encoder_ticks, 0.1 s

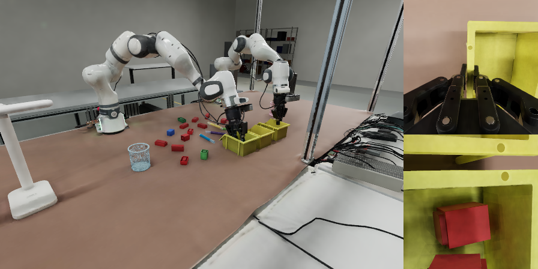R joints 31 48 -3 -84 -23 151 -36, 711 -154 61, 40 -3 -92, 91 -6 40, 42. L joints -20 48 -7 -78 9 138 -25, 713 208 72, 14 -8 -99, -6 -100 7, 10. Camera 1295 -925 505, -69 61 -40, 66 75 0
2401,2592,2018,1089,1786,3761,1636,42,1824,2597,1966,1159,2148,3617,1763,10

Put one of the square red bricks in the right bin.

2399,2634,2015,1129,1786,3768,1636,1,1824,2597,1966,1159,2148,3617,1763,0
